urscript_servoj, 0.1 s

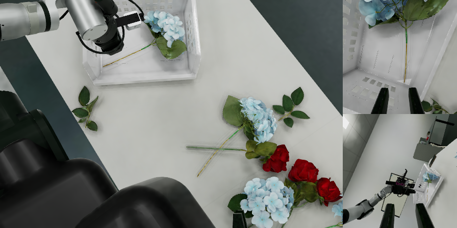R joints -9 -52 43 -99 -10 -46 -2, 263 -92 279, 51 84 17, 34 -2 -94, 27. L joints -6 79 -15 -90 71 49 95, 289 507 161, 21 5 -98, -23 -97 -10, 27. Camera 143 4 1174, 15 21 -97, 81 -58 0
servoj([-0.1604, -0.9065, 0.7448, -1.7240, -0.1820, -0.8054, -0.0274]) # right
rq_move(174) # right
servoj([-0.1128, 1.3713, -0.2680, -1.5637, 1.2375, 0.8502, 1.6556]) # left
rq_move(174) # left

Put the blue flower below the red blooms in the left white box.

rq_move(172) # right
servoj([-0.0851, 1.4007, -0.2449, -1.6031, 1.2551, 0.8639, 1.6499]) # left
rq_move(172) # left
